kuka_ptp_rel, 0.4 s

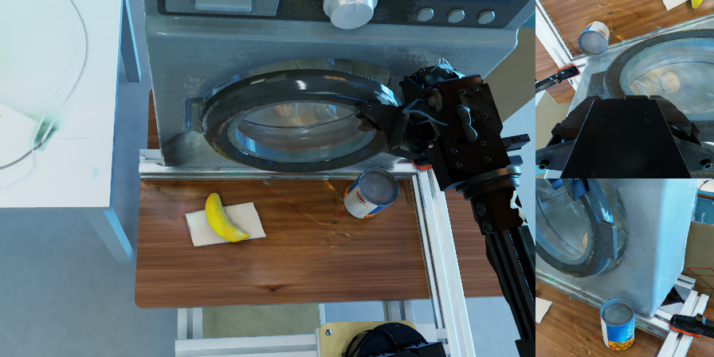R joints 12 -18 16 -4 78 -153, 251 32 303, 28 -2 -96, 26 96 6, 47. Camera -2 250 817, 34 -14 -93, -3 -99 13

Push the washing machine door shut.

PTP_REL {A1 -1.68, A2 2.28, A3 -2.00, A4 1.18, A5 -1.02, A6 -4.13}
GRIP(47.0)
